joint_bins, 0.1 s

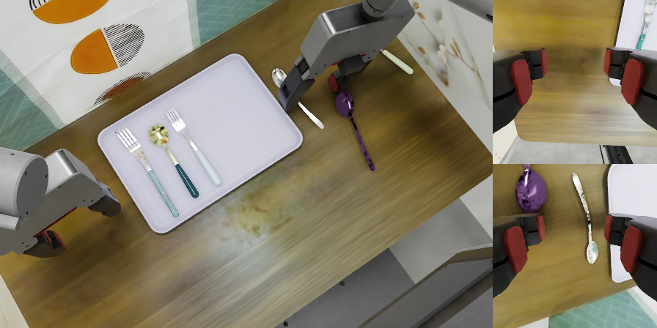R joints 25 103 78 57 -146 -59 0, 484 -228 32, 4 23 -97, 19 95 23, 106. L joints -47 82 -142 75 38 81 -49, 493 318 108, 0 0 -100, 0 -100 0, 106. Camera 222 128 1032, 20 -14 -97, -56 -83 0

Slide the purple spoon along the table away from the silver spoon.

131 129 129 133 129 131 127 255 128 128 128 128 128 128 128 255
